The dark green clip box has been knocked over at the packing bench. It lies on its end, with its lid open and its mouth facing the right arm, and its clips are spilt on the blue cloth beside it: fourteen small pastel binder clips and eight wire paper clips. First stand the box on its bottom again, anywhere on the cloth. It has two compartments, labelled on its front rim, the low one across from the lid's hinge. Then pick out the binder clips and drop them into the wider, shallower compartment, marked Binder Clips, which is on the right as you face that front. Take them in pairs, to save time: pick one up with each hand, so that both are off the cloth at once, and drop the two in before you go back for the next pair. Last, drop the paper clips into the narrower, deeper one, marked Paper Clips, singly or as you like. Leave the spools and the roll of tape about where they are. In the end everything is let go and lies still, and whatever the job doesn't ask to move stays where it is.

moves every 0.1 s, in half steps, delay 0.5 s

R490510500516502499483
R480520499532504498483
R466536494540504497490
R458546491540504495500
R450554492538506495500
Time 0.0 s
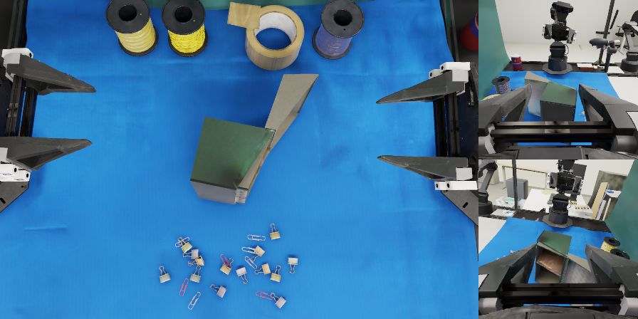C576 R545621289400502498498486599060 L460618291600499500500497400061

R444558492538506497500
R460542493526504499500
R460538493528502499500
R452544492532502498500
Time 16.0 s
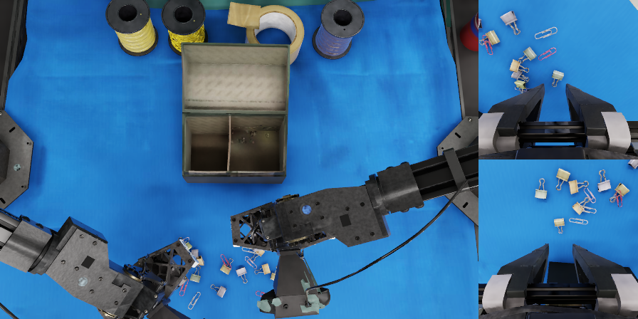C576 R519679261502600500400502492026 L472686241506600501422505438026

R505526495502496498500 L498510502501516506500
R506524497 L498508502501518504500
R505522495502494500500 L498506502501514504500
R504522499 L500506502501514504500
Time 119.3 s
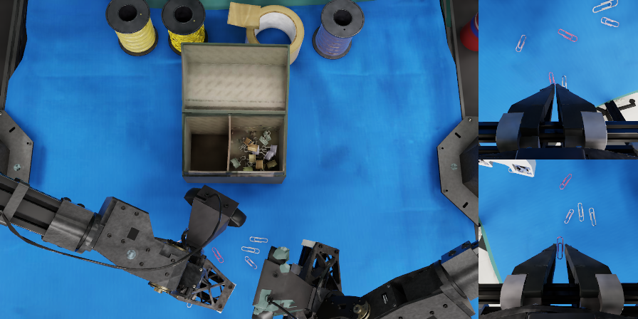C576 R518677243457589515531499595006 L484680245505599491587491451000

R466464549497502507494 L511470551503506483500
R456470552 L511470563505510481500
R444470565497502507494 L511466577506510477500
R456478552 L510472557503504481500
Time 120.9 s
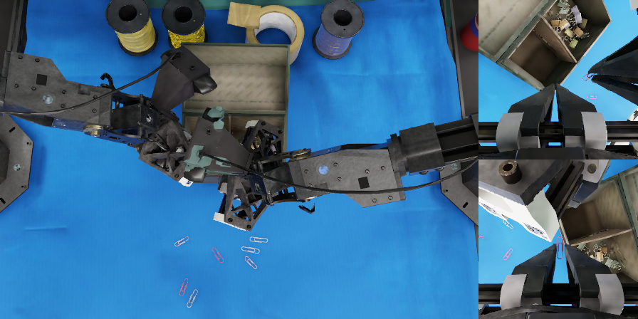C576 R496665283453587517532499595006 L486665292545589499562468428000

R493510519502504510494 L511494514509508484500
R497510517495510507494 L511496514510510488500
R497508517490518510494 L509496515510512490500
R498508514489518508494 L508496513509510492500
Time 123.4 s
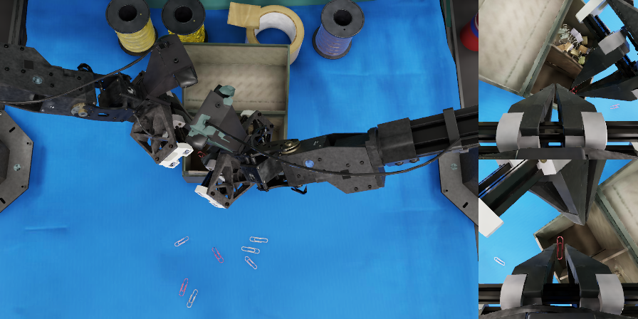C576 R489672292442578523548511587006 L487667301562579502539471412000

R498496500
hold
R498496500
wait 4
R500496498500500500514 L500498498500498500520
R501496496500500500510 L500496498500498500520
R504486489500502498508 L496488489499500506515
R507480481499504496500 L490482479498500513500
R516478453501506494500 L482484452498498521500
R524480427501506492500 L474492431499498527500
R531490411501504492500 L472504420501500526500
R533496409501504494500 L474510419500500524500
R529500424501504494500 L480512430499500520500
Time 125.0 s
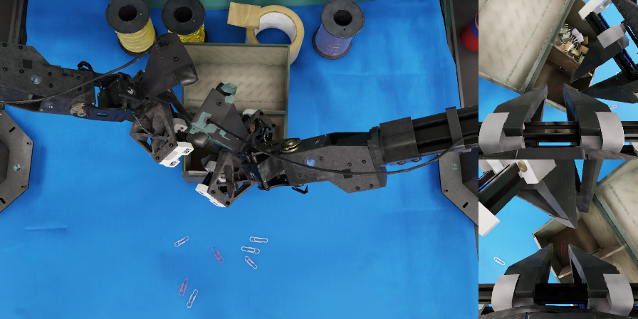C576 R490671292443579524550511586016 L487666301560580502541472413019

R528506428501504494500 L482524432499498520500
R530512426501504494500 L485532427500498522500
R530516426501504494500 L486534429500498522500
R529526424503504493500 L490540431500498522500
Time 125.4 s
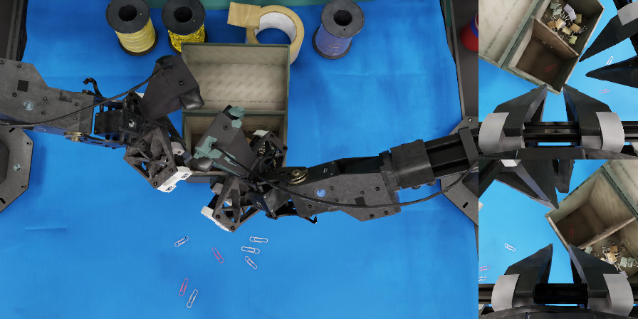C576 R495669282448581526555508583016 L483664290548588502548476415019

R531538423503504491500 L492546432500496524500
R528540436505504491500 L492542443502498522500
R526546441504504489500 L493546446500498524500
R525550447504506489500 L496548452498496525500
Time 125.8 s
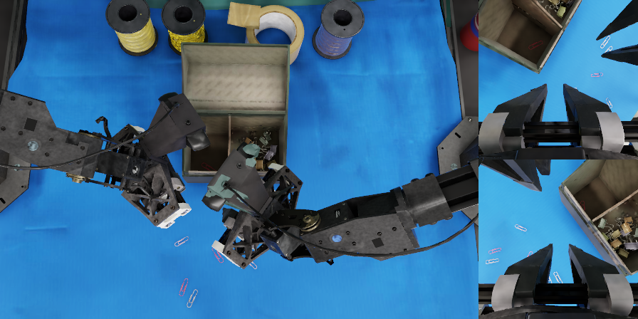C576 R500669270452583527558507581016 L480667277537593501552480417019

R520542462503506491500 L496540468499496520500
R517542467505504491500 L496536474500494522500
R513542471505506491500 L496536478500494524500
R510538478505504491500 L495528485499494520500
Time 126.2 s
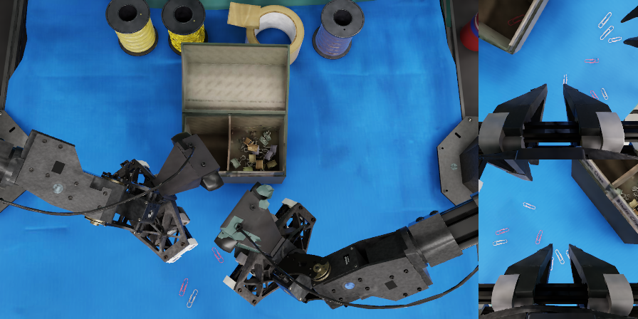C576 R505672259455585529561505579016 L479674266525597501555486418019

R511536482503506493500 L496526487501494518500
R509536484501506494500 L496524489501494516500
R508532488501504494500 L494522491500496514500
R508528488501504496500 L495518493500494510500
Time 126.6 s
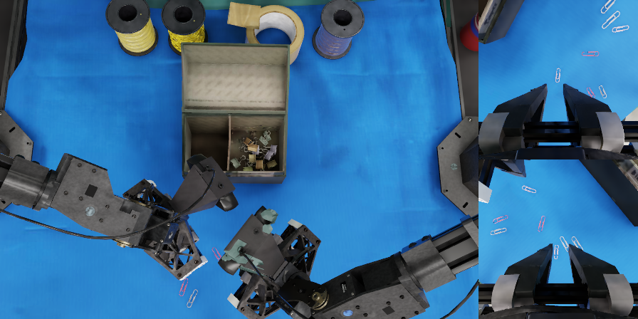C576 R508677253460586531565502576016 L479680261513599500559493420019

R506528489502506498500 L495518495501492508500
R507526491 L496516499501494506500
R507526491 L496516499
R505528493502502498500 L496518499500496502500
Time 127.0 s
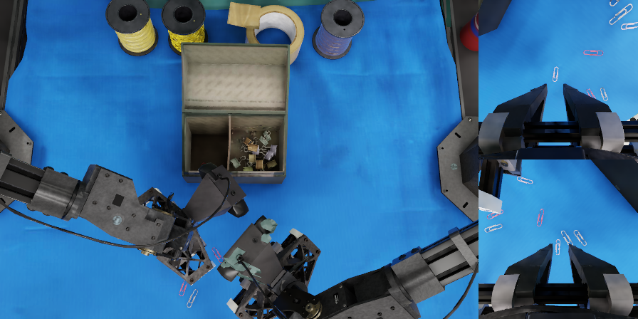C576 R509681251464587533568501574016 L479684258503600500562498421019

R505530493 L496518501502494502500
R505526493 L494516501
R507522495 L492512501
R505518495 L490510502
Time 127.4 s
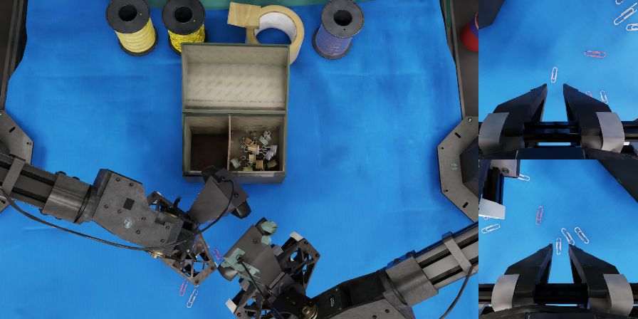C576 R509683250465588533570501571016 L479686258499600500564500423019

R507516495 L492506501
R508516497 L492506501
R507516495 L492508501
R506512497 L492506501
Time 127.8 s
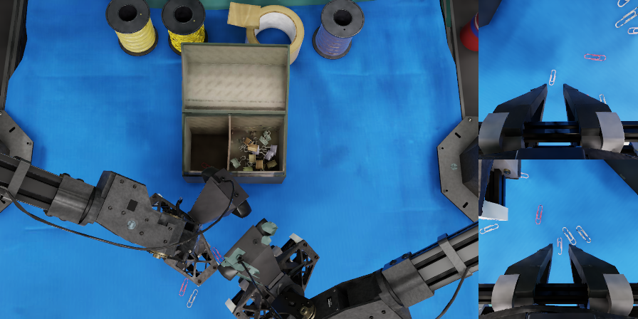C576 R509685250465588533571502570016 L480688257500600499566500425019

R504508499 L492504499
R502504502 L492502501
L494502501
hold
hold
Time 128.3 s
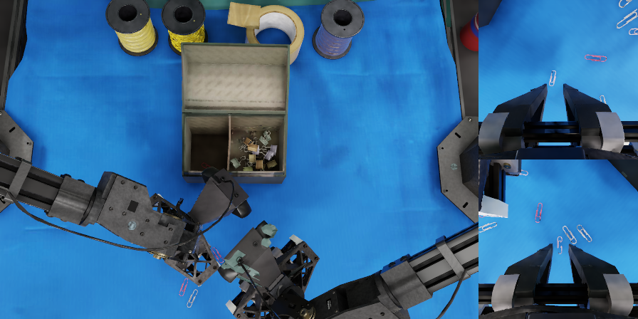C576 R509687249466588534571501570016 L480688257500600500566500425019

hold
R500508498 L496506501500500502500
R501514496498500500500 L494514501501500506500
R501520496 L494522501
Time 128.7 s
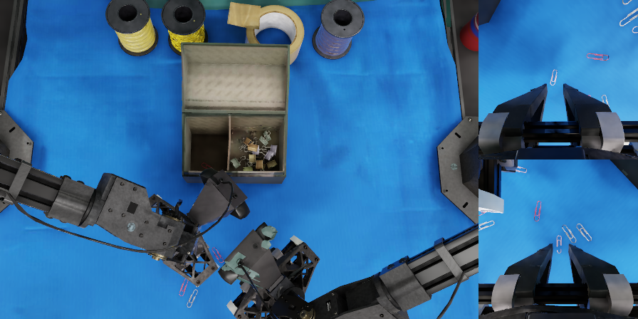C576 R510687249466588534571500571016 L479689257499600500566501425019

R502522498 L498524500
R504522501502500498500 L502518500
R504520501 L500518500
R504520501 L500518500500500502500
R504514499 L500514500
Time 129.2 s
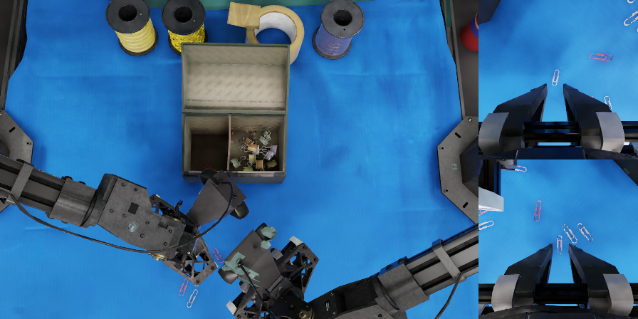C576 R510689249466588534571500570016 L478690258497600501566503425019

R502514502 L500514500
R502514502 L502514500
R502512502 L502510500
R504508501 L502506500
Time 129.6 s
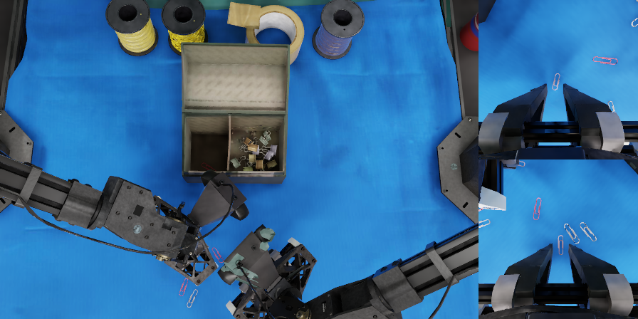C576 R509692248466588534571500570016 L478693258496600501566504425019

R504506501 L502504500
R504504501 L502504500
R504504501 L502504500
R504504501 L502504500
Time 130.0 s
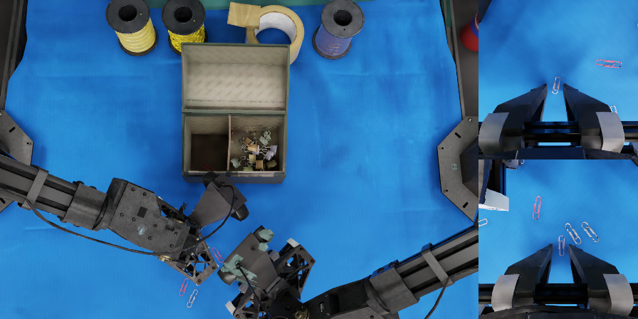C576 R509694248466588534571500570016 L478695258495600502566504425019

R504504501 L502504500
R504504501 L502504500
R504504501 L502504500
R504504501 L502504500
R504502499500500498483 L502504500500500500480
R504504501500500498483 L502504500500500500480
R505504503500500498494 L502504500500500500491
R505504503500502498494 L502504500500500500495
R505504503500502498494 L502504502500500500495
R503502504 L500504500500500500495
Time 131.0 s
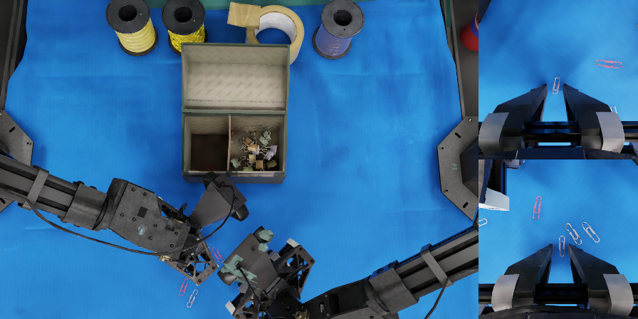C576 R509694248466588534571500571006 L478695258495600501566504425009

R503500504 L502488500
R505498503 L502476502499500496495
R505490503 L505452507500500488495
R505486503 L508432511499500480495
R503474504 L510418521498500478495
R501466504 L511414527500498478495
R499466504 L508438523501498484495
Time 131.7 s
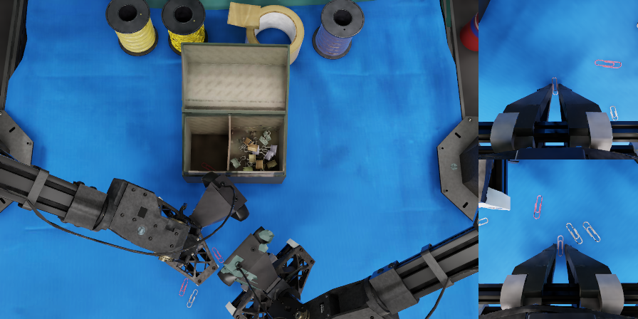C576 R509694248466588534571500571006 L478695258495600502566504425006

R497450505 L510434535499498484495
R497438509 L510424547499498482495
R498420514 L515410564500496478495
R498408521 L518410570500498476495
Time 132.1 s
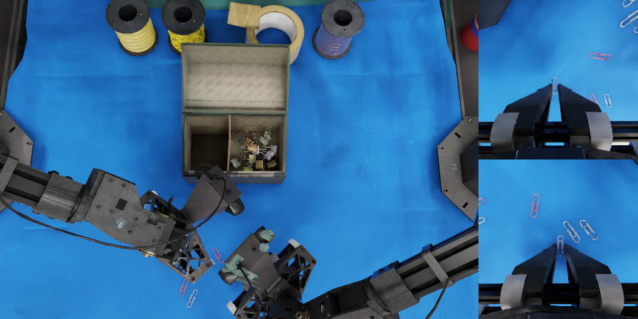C576 R510693248468588535571499570006 L479684260506600501566497425006

R497396529 L518422578500498478495
R495392539 L518428582500498478495
R489394544 L518446580501498480495
R486396545 L517460574501498480495
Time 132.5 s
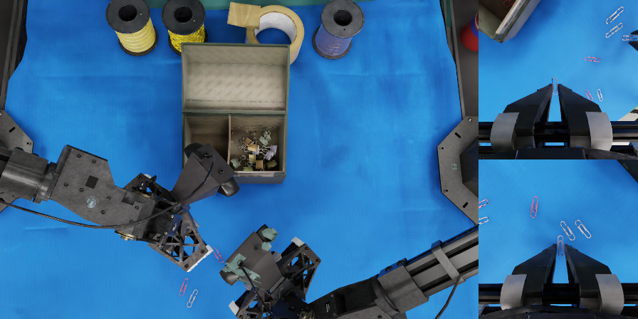C576 R511688249468588535571498570006 L480674265514599501566492425006

R485408541 L515474564499498484495
R480414546497500507494 L514486556499498484495
R475416553497500507494 L514496554499498482495
R469416558495502509494 L511502551499498482495
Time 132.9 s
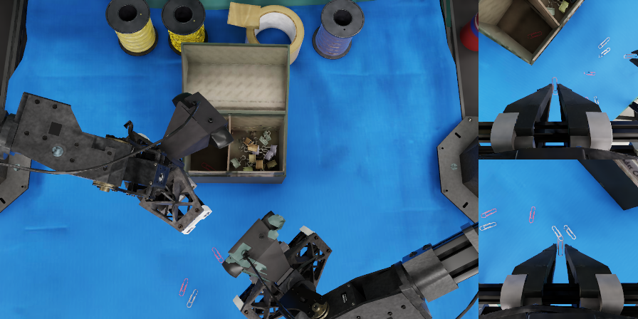C576 R512674253469588535570497571006 L483661277526597502565484426006

R461428566494502513494 L510506545499498484495
R453440569493500517494 L508508537501500484495
R448446574491498520494 L507510531501500484495
R461456554493498517494 L506504521500500488495
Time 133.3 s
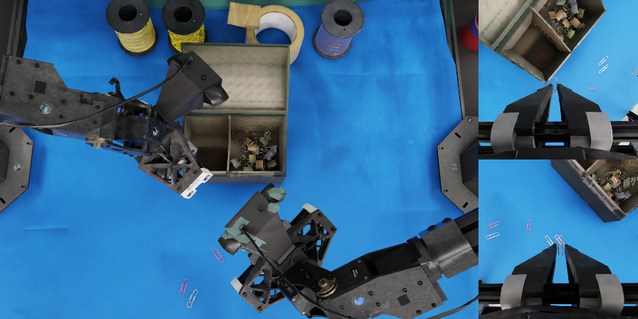C576 R511663260469588535570497571006 L485658288535594502564478426006

R460476550495498517494 L505502519500498488495
R454496551495498519494 L505502515500498486495
R448510562495496519494 L505506517499498484495
R461510556496498513494 L505502515500500488495
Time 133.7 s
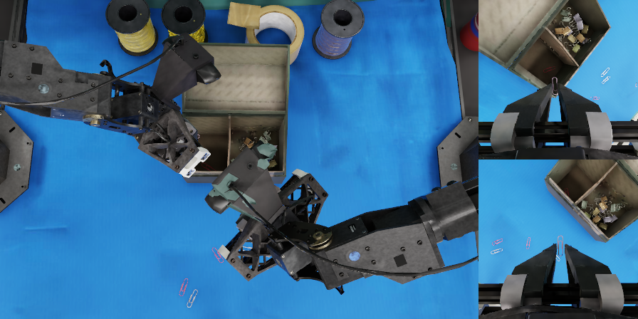C576 R506655270465588532570501572006 L486661295542591502562472426006

R466528551496498513494 L504502513502500486495
R467542542496496515494 L502504514501498484495
R470544538496496515494 L506504513501498484495
R478540536496498513494 L504504513500498486495
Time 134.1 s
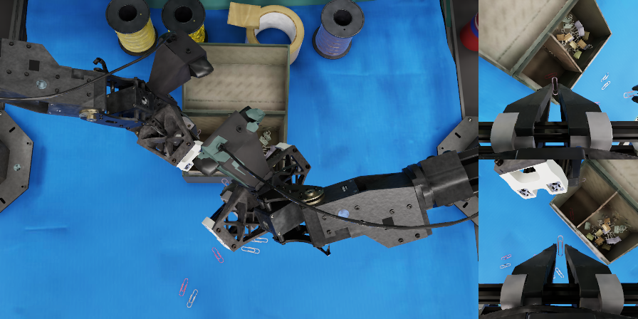C576 R499654278456585529568511573006 L486663297548588501560468427006

R482534527496498513494 L504502513500498488495
R486530525498500511494 L504500513500498490495
R491518518499500506494 L504498511501498492495
R493514516499500504494 L502502510501500494495
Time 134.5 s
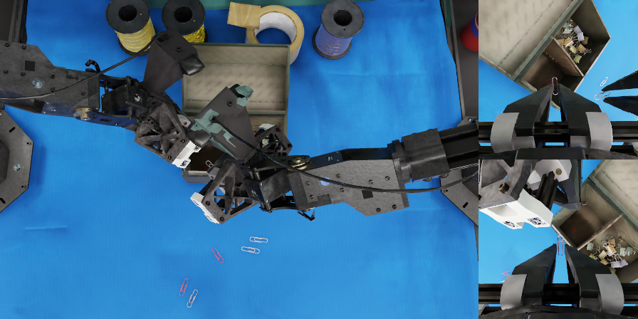C576 R493660285449582525565518574006 L487664298555584502558464427006

R495516515 L504502510
R493516517499500504494 L504500510501498494495
R495510517 L502500510
R495508517 L502502510
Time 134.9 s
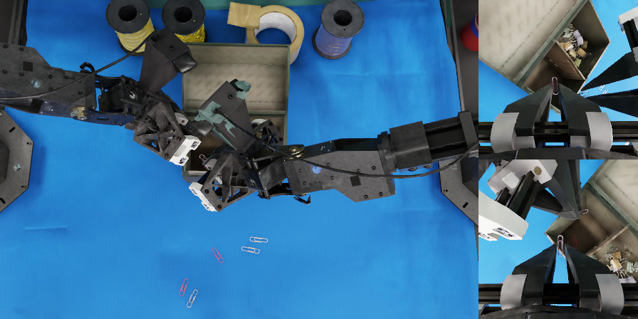C576 R491666289444579523563523574006 L487666299559581501556460427006

R496510515498504502494 L502502510
R496514515498506502494 L502502510
R498512514 L502504510
R496506513 L504502510
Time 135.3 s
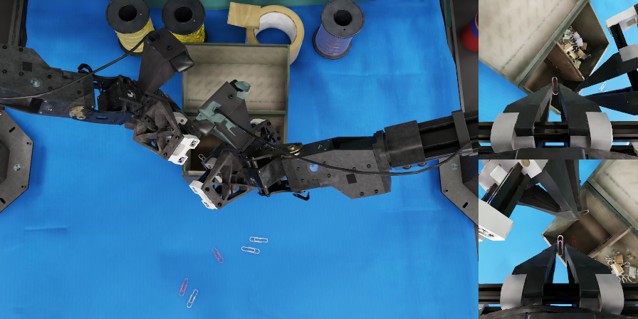C576 R490669290442579522562525574006 L487666300561579501555459427006

R496500513 L501504508
R496498513 L501502508
R496496513 L501502508
R498498511 L501502508
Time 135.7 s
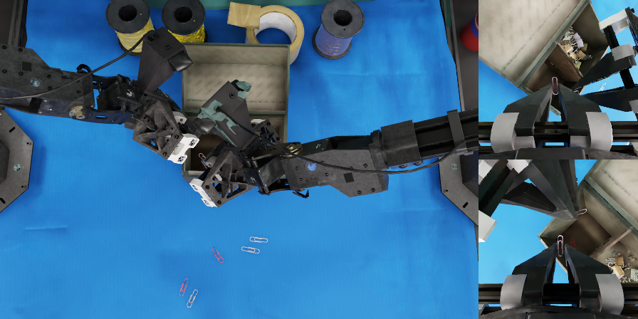C576 R490672291442578523563526573006 L487666300562579502555458428006

R497498507 L503502506
R497498505
hold
R498496500
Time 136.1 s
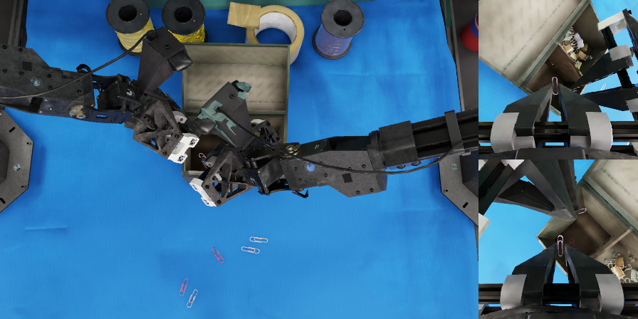C576 R490672291442578523564526573006 L487667300562579502555458428006

hold
hold
hold
R498494498
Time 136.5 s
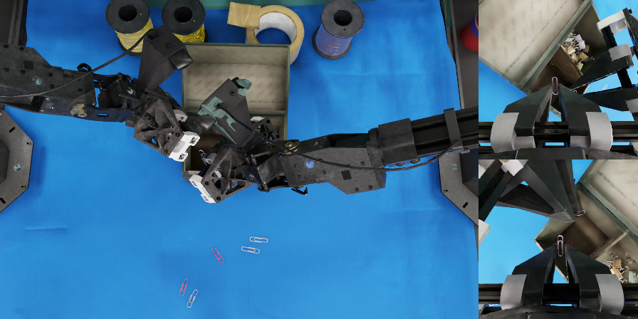C576 R490672292442578523564526572006 L487667301562579502555459428006

R498494500
hold
R498496498
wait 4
R500498498500500500514 L500498498498500500514
R501496496500500500511 L501494496500500500511
R505488493500496500508 L498488486499496504508
R508478488502492498500 L498478478499494508500
R520476472503488495500 L499474447502494512500
R529476456503486493500 L497478425502494514500
R523482459501488496500 L498484441506498509500
R529496456503488495500 L498488440506498509500
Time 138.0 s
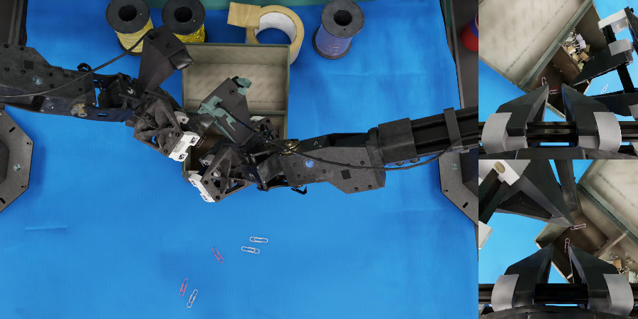C576 R490672292442578523564526572016 L487667301561579502556459429016

R535502455503488495500 L495494436504494510500
R538504451503486495500 L495498426504494511500
R541508444503486493500 L494504420504496511500
R545512443503486493500 L494508420504494511500
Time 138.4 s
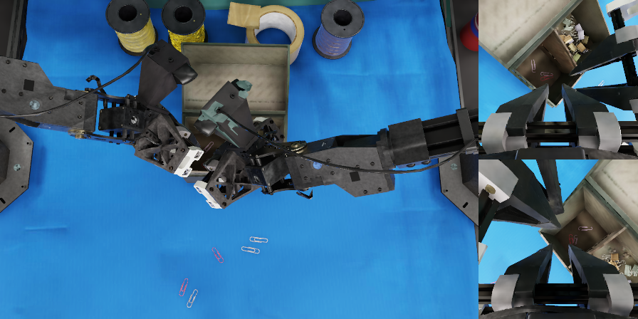C576 R492669289443580521560523576016 L486665293554584505564463433016

R545514443503486493500 L493508424504492511500
R543520446505486493500 L492512420504492511500
R543524446505486493500 L492516420504492511500
R542526448503488495500 L493518422504492511500
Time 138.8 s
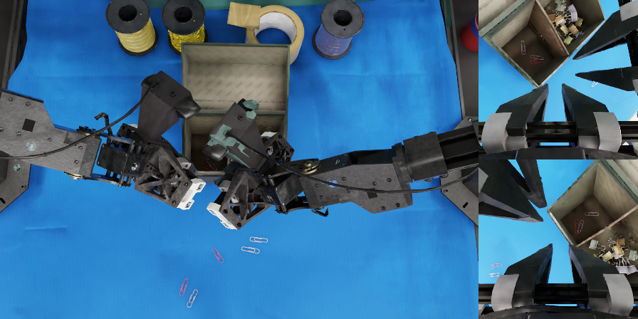C576 R496669281444581518556520581016 L485665283548587509570468436016

R539526455503488495500 L493518422504492511500
R534526462503486495500 L493522422504492511500
R531526466503486493500 L491524426504492511500
R527532471503486493500 L491528426504490511500
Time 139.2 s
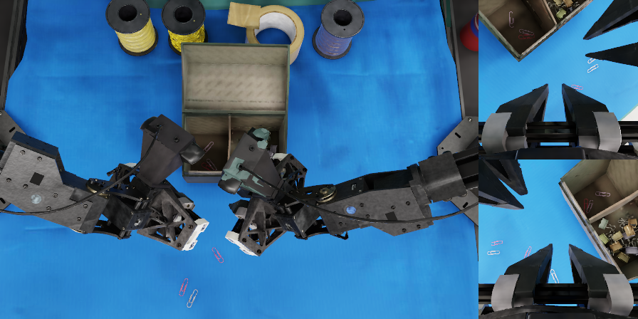C576 R502671272446582516550516585016 L484667269541590513576474440016

R525536471503484493500 L492534428504488513500
R523534480503486493500 L492526444504490511500
R524540484507484491500 L492528455504488511500
R522542488506484489500 L495526460504486511500
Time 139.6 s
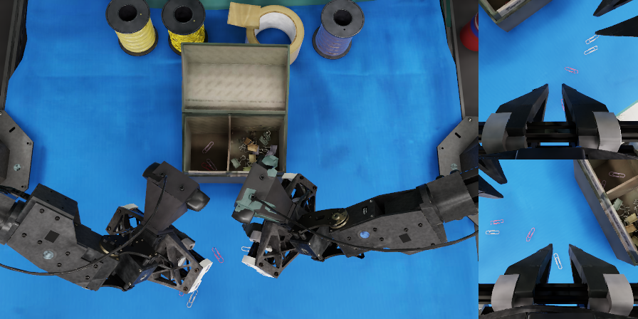C576 R507675265447583514544514589016 L483672256534593516580481443016

R519534491505488491500 L495518470504490510500
R519534493505486491500 L496516476506490511500
R517534493505484491500 L495516483506488511500
R515530493503488491500 L495510485504490510500
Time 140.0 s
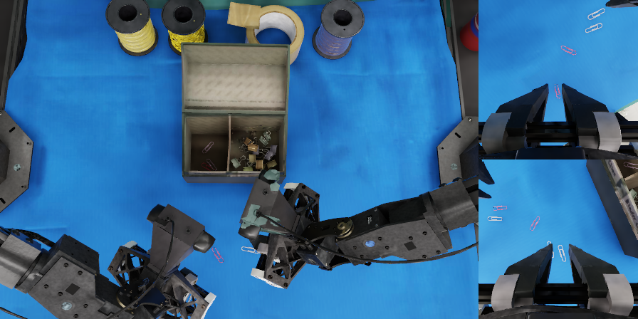C576 R509678261447584510537513592016 L481678246525595520585488448016

R515530495503488491500 L494508487503488508500
R514530500505486491500 L494506489503488506500
R513528502505488493500 L494506491503490504500
R514528502507490493500 L497504492502490502500
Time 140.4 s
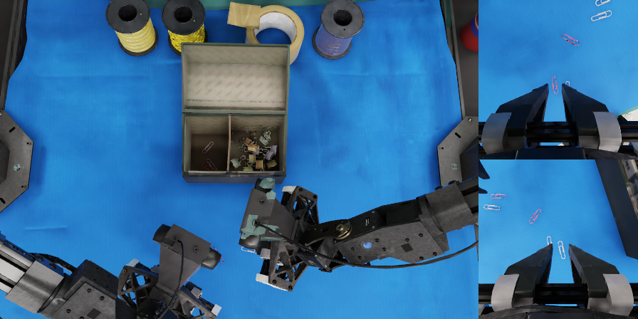C576 R510681260448585508530509595016 L481683241517596524589496454016

R513530506509488494500 L499504492502486500500
R513526504507490495500 L497502494500490498500
R513524504505490495500 L497502494500492498500
R513526504507488495500 L497504494500490498500
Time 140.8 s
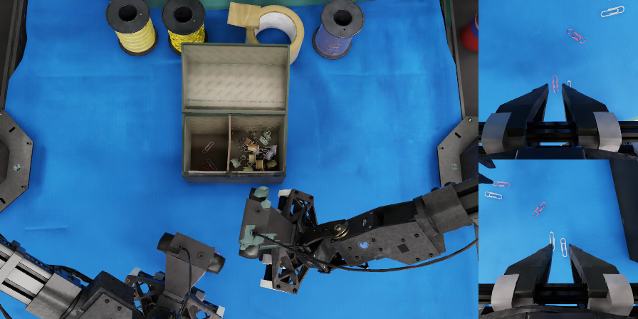C576 R511683258450586505521507597016 L481686240510596527592502460016

R513526506505492495500 L495502497502492498500
R511522506503496495500 L495498495
R513518504 L499492494
R513518506503500493500 L499492494
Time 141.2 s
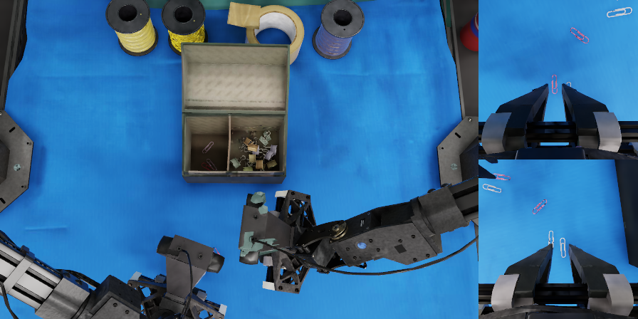C576 R511684258450586505515504599016 L481688239508596528594502465016

R511516506 L497492496
R511516504 L497490496
R509512505 L497490496
R507508505 L500492498
